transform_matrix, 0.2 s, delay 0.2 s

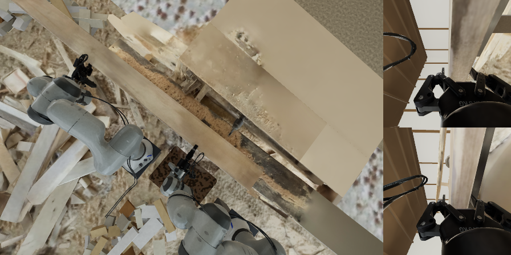R 239 125 32, 100 7 0, 0 -1 -100, 75. L 240 1075 28, 94 35 1, 1 0 -100, 76. Camera 196 127 1094, 11 9 -99, 63 -78 0
right matrix: 0.068 -0.002 0.998 0.239 -0.998 -0.007 0.068 0.125 0.006 -1.000 -0.003 0.032; gripper: 0.075
left matrix: 0.351 0.007 0.936 0.240 -0.936 0.003 0.351 1.075 0.000 -1.000 0.008 0.028; gripper: 0.076

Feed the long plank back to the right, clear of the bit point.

right matrix: 0.100 -0.002 0.995 0.239 -0.995 -0.007 0.100 0.176 0.007 -1.000 -0.002 0.030
left matrix: 0.346 0.003 0.938 0.238 -0.938 0.000 0.346 1.109 0.001 -1.000 0.002 0.026; gripper: 0.075
